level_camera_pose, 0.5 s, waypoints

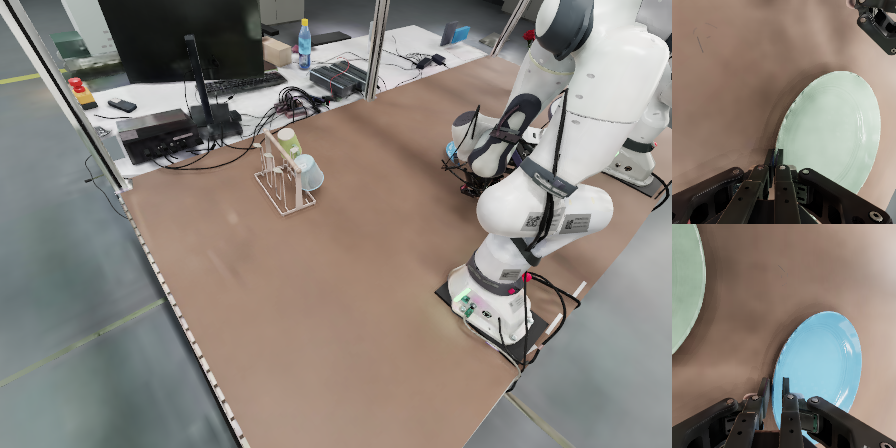R 673 722 983, -38 82 43, -53 -58 62, 16. L 590 736 801, 54 84 -5, 84 -54 -8, 5. Camera 760, 6 75 66, 100 -8 0
R668680496462582543447442562016 L647684450554584495584446492005

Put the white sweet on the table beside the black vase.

R692675514486592536461462584032 L646674458554584500584446501000
